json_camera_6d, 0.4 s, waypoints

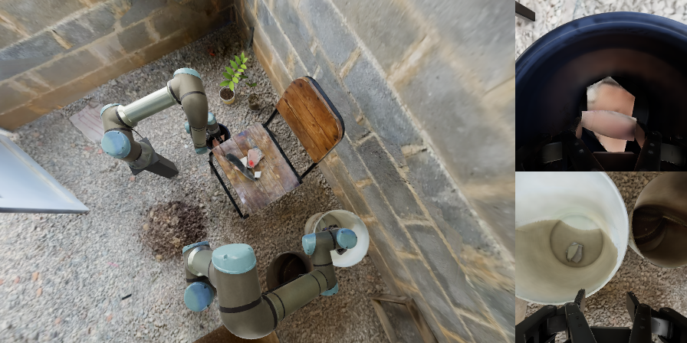R 323 322 1122, -4 23 97, -82 55 -17, 57. L -290 -237 1625, 3 29 96, -60 -76 25, 70. Camera 1620, -1 -19 -98
{"right": {"position": [0.323, 0.322, 1.122], "rotation": [0.572, 0.805, -0.160, -0.819, 0.549, -0.165], "gripper": 0.057}, "left": {"position": [-0.290, -0.237, 1.625], "rotation": [-0.798, 0.583, -0.155, -0.602, -0.759, 0.247], "gripper": 0.070}}

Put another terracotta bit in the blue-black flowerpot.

{"right": {"position": [0.323, 0.322, 1.122], "rotation": [0.572, 0.805, -0.159, -0.819, 0.550, -0.166], "gripper": 0.058}, "left": {"position": [-0.295, -0.232, 1.636], "rotation": [-0.799, 0.580, -0.157, -0.601, -0.760, 0.247], "gripper": 0.057}}
